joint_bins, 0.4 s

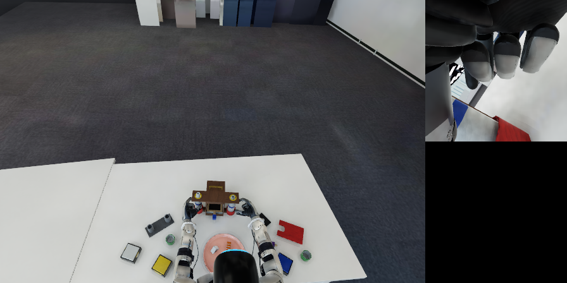R joints -25 -22 18 35 -4 3 1, 409 -95 76, 28 86 -42, -95 30 -2, 43, tips -15 -69 126, -15 -126 125, -1 -82 78, 13 -84 73, 29 -89 66. L joints -21 8 -3 30 3 7 10, 425 104 87, 66 -74 8, 75 66 -4, 33, tips 20 69 134, 18 114 133, 20 80 82, 32 83 74, 44 86 63. Camera -127 66 1125, 68 -3 -73, -1 -100 3

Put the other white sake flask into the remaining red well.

128 128 128 128 128 128 128 139 128 128 128 128 128 128 128 128 128 128 128 128 128 128 128 124 127 128 149 128 111 130 0 128 128 128 128 128 128 128 128 128 128 128 128 128 128 128
